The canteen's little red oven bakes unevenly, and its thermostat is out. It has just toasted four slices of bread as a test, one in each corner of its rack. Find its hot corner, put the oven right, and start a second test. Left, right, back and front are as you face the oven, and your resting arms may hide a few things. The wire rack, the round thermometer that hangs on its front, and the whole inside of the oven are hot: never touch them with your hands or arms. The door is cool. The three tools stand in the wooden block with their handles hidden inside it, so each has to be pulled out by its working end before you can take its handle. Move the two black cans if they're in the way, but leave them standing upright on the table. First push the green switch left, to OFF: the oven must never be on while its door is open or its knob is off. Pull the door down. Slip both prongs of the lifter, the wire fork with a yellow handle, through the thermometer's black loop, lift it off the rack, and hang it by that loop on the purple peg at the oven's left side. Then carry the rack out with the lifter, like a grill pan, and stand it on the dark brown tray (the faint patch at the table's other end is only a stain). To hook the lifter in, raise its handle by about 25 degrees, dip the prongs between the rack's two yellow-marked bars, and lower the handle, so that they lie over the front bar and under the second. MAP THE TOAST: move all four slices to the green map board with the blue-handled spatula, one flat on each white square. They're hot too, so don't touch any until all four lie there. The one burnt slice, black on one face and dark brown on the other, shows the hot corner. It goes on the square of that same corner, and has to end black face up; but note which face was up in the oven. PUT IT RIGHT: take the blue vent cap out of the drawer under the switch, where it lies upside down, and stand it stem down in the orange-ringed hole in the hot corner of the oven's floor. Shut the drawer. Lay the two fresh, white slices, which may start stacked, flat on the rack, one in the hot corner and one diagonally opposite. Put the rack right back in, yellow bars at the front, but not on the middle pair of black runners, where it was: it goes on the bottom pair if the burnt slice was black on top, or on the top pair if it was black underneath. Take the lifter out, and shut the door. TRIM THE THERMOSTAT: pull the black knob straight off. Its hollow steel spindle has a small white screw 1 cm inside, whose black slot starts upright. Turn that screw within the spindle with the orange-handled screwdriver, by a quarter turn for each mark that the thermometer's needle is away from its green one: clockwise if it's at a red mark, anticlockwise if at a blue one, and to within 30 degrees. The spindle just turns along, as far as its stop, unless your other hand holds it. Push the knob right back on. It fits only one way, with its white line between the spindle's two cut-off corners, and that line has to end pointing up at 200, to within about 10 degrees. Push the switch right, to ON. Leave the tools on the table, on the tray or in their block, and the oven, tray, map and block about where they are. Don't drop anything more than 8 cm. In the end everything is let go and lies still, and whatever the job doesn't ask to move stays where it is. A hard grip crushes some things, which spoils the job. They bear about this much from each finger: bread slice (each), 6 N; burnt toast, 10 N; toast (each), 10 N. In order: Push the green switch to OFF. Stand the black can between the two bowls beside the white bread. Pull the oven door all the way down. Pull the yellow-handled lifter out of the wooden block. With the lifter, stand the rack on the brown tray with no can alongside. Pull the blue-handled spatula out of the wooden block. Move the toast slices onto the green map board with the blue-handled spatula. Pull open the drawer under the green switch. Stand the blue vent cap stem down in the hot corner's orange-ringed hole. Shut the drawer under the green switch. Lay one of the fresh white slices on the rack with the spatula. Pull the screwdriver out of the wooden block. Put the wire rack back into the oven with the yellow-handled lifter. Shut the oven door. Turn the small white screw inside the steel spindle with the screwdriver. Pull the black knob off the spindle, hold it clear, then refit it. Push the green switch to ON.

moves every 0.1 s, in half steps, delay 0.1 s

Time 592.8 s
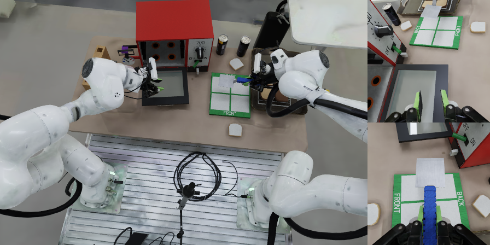C567 R579751408442579521517486598020e655674285 L481743397561574529526516405033e381665284

R551510504 L503512492503488512500
R542510501499498494490 L507512493503488512500
R553512504499498492490 L513514494504484514500
R579514507497500492490 L519520490506480517500
R551508502 L511512495503486512500
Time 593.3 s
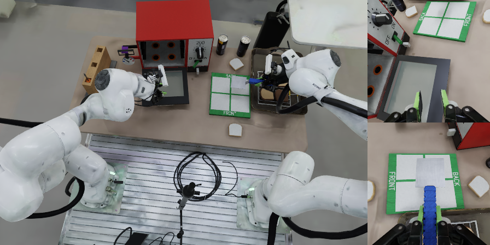C567 R595754410447582521516485598020e655675283 L484747394547579539536523410033e390666278

R544508501498498496490 L514510498503486510500e548508475
R555510502497498494490 L524510499503482512500
R579512503497498494490 L532516496506480517500
R550506500 L522508500503488512500
R544506501498498496490e492494503 L527508505503486510500
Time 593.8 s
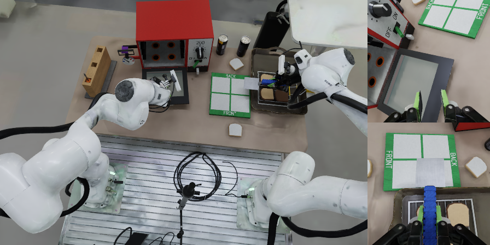C567 R609757410449584519514486598020e655675282 L489750393533582547544530416033e404669272

R555508502497498494490e490492505 L537510510503482512500
R581508503495500494490 L554514512506480517500
R548502499 L537508510503488512500
R546504499498498498490 L538508520503488510500
R554508500498498496490 L551510527505486510500
